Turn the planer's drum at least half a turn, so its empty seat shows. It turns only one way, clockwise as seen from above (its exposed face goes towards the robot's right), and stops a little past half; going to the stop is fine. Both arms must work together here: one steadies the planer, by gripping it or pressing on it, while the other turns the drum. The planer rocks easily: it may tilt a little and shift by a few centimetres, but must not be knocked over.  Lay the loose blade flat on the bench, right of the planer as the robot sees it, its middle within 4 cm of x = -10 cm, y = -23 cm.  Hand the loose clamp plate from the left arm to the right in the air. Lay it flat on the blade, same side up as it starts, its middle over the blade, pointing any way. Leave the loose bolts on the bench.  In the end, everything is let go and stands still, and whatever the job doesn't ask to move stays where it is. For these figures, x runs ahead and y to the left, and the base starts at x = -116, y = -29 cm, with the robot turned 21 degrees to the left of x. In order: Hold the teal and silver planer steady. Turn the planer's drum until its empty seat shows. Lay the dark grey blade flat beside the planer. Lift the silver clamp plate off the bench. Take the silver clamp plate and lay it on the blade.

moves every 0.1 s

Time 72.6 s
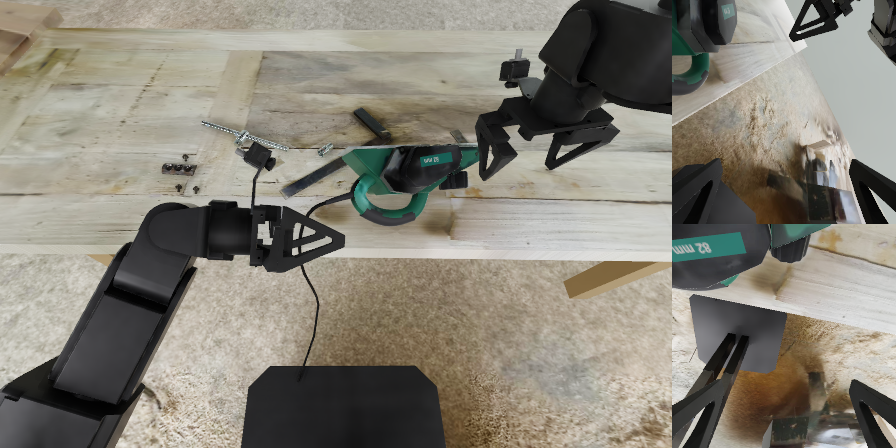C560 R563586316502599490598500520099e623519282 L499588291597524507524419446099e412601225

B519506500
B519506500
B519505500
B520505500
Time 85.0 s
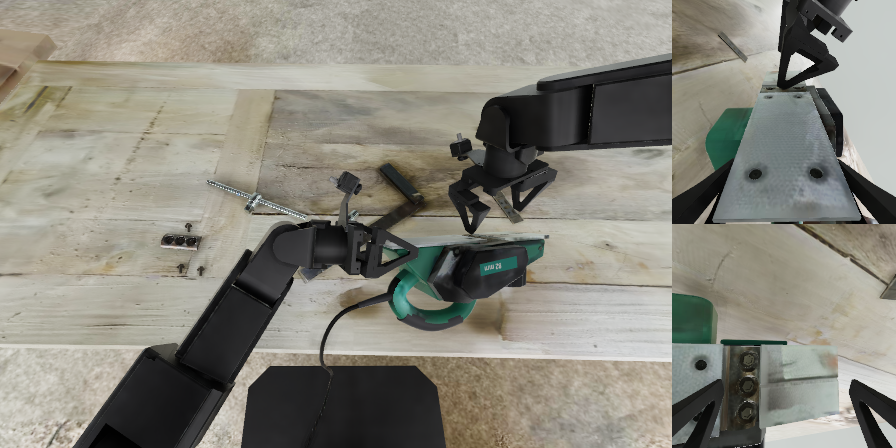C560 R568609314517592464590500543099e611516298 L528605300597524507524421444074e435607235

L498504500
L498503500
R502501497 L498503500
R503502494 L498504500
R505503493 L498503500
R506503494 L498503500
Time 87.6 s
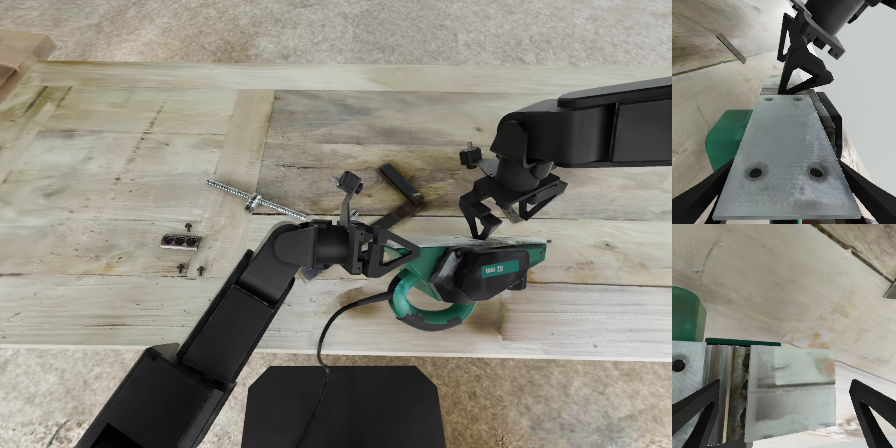C560 R572612311514594469590501545100e616518294 L529604300597523507523421444074e436607235

R518516481495502496500 L497503500
R517515481495502497500e508512493 L497503501
R516515481495502497500e508512493 L497503500
R515515481494503498500 L497503500
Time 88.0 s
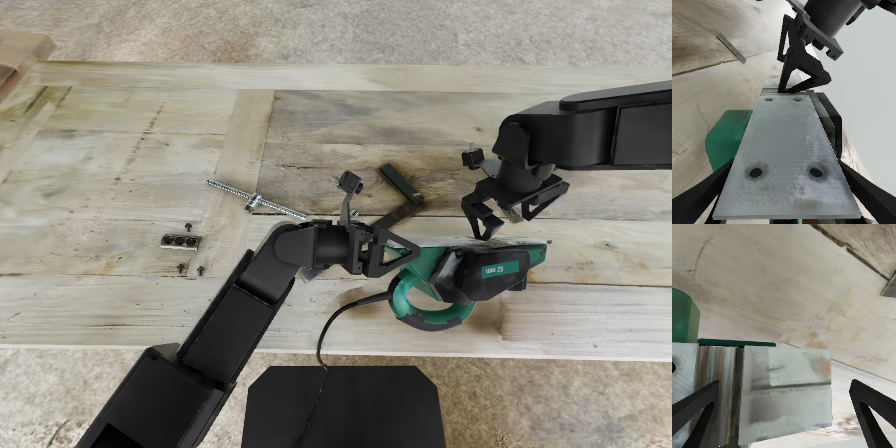C560 R573612311515594469590500544100e617519293 L529604300597523507523421444074e436607235

R513514481494502498500 L497503500
R513514482495502498500 L497503500
R512513483495501498500 L497503500
R511513483495501498500 L498503500
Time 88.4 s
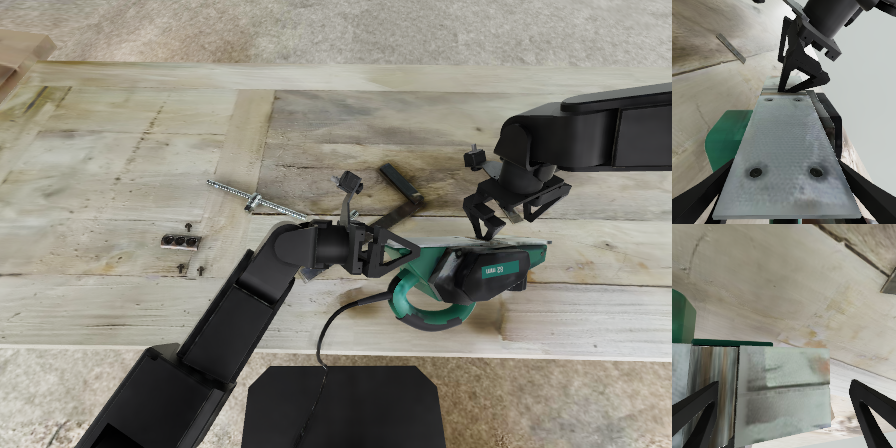C560 R574613311515594468590500543099e617520293 L529604300597523507523421444074e436607235

R510513483495501498500 L498503500
R510512483495501498500 L498503500
R510512483495501498500 L498503500
R510512483495501498500 L498503500
R509512483495501498500 L498503500
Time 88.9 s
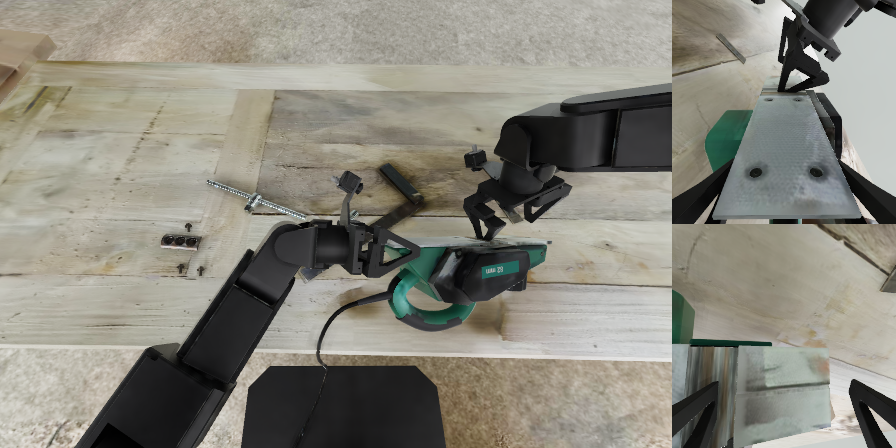C560 R574613311516593468590500543099e617520293 L529604300597523507523421444074e436607235

R509512483495500498500 L498503500
R509512484495500499500 L498503500
R509512484495500499500 L498503500
R509512484496501498500 L498503499
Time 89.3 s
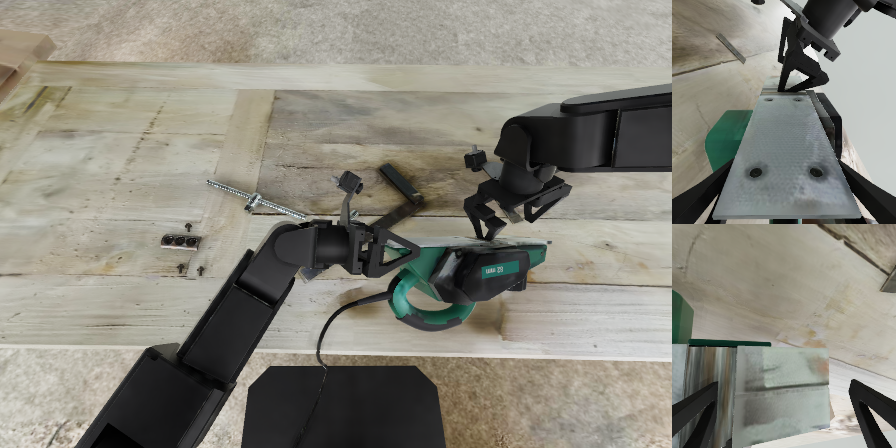C560 R574613311516593468590500543099e617520293 L529604300597523507523421444074e436607235

R509511484496501498500 L498503500
R508511484495500499500 L498503500
R508511484495500499500 L498503499
R508511484496500499500 L498503499
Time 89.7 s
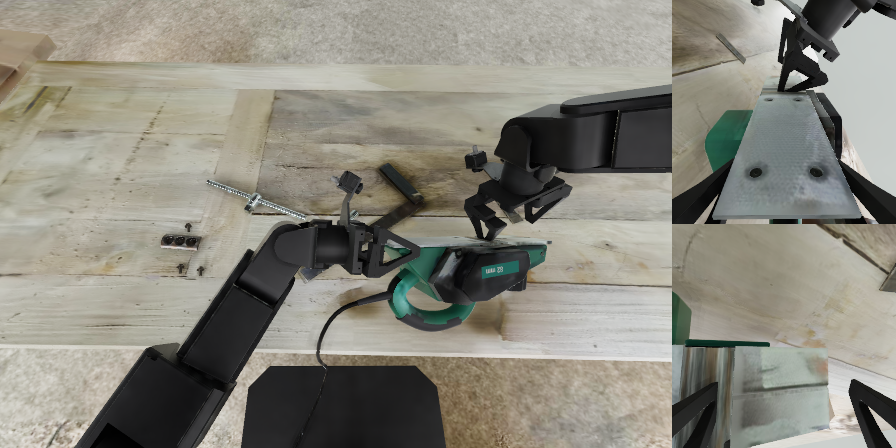C560 R575613311516593468590499543099e617520293 L529604300597523507523421444074e436607235

R508511485496500499500 L498503500
R507510484496500499500 L498503500
R507510485496500499500 L498503499
R507510485496500499500 L498503499
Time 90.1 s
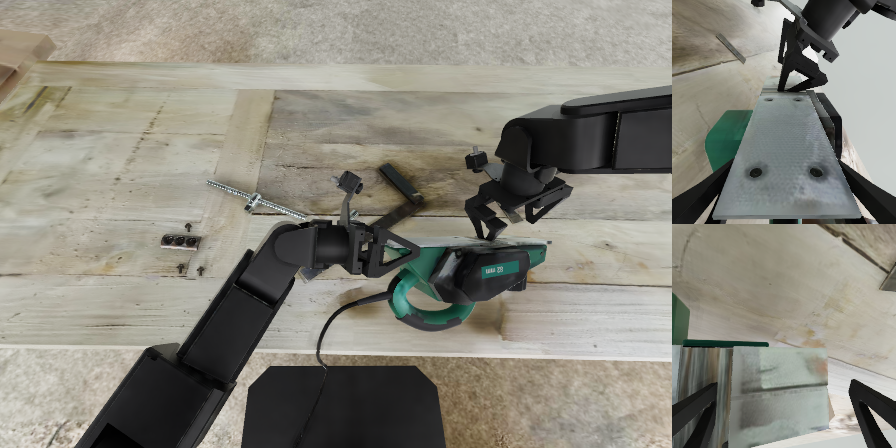C560 R575614311516593468590499543099e618520293 L529604300597523507523421444074e436607235

R507510485496500499500 L498503499
R506510485496500499500 L498503499
R506510485496500499500 L498503500
R505509486496500499500 L498503500
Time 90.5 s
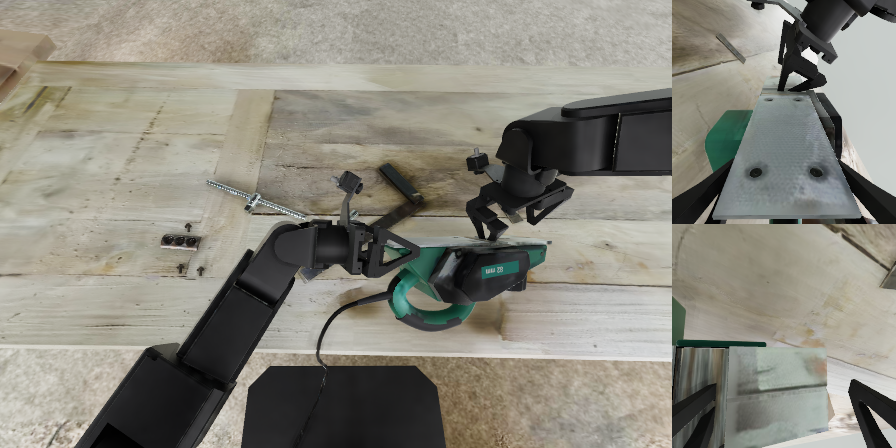C560 R576614310516593468590499543098e618520293 L529604300597523507523421444074e435607235

R504508487496500499500 L499503499
R503507488496500500500 L499503499
R503506489497500500500 L498503500
R502505490 L498503500
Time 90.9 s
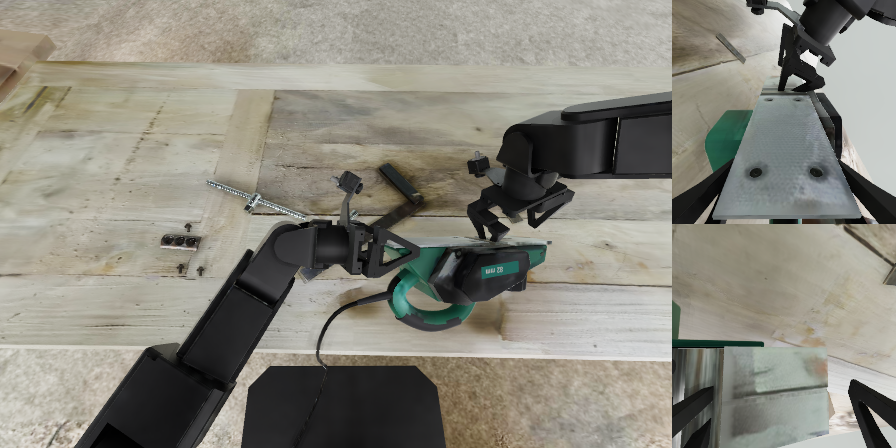C560 R576615309517593467591499542098e618521293 L529604300597523507523421444074e435607235

R502505491 L499503500
R501505490 L499503500
R500498500 L498503500
R498491510 L498503500
R497484521 L499503500
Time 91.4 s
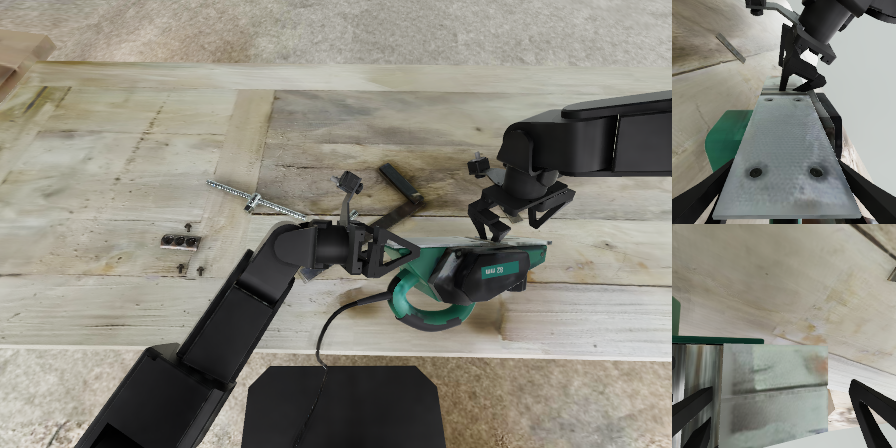C560 R577614309517591462590501543099e618520293 L529604300597523507523421444074e435607235

R497479531 L499503500
R492480534504501500500 L498503500
R489482530504501500500 L498503500
R486488516 L499503500
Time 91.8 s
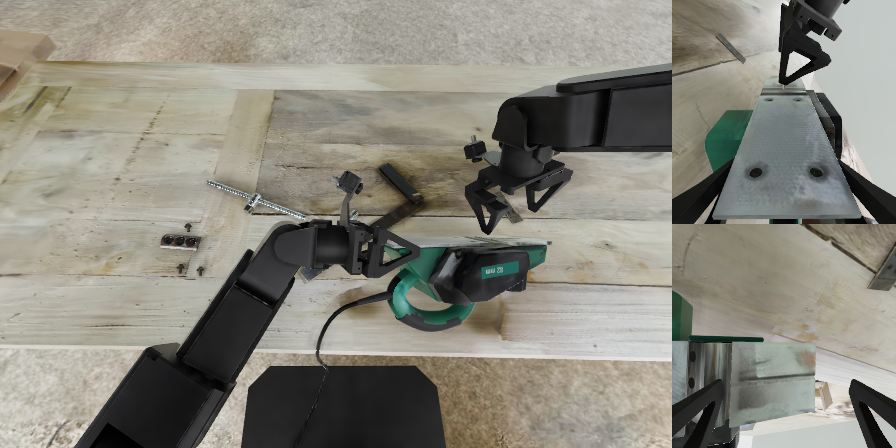C560 R575610315518590461590500543099e615518295 L529604300597523507523421444074e435607235

R486492510503501501500e490491508 L499503500
R487493505e491491506 L498503500
R492494504503499499500 L498503500
R493497501 L499503500
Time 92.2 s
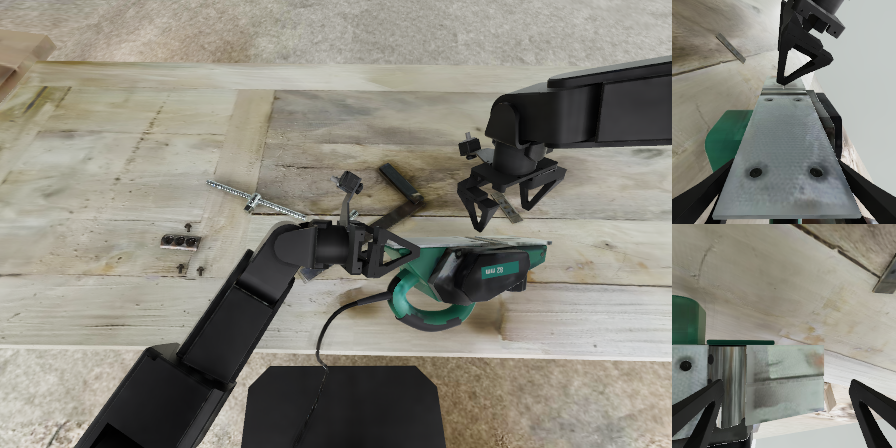C560 R572609315517591462591500541099e613517297 L529604300597523507523421444074e435607235

R493498500 L499503500
R493499500 L499503500
R493499499 L498502500
R494499500 L498503500
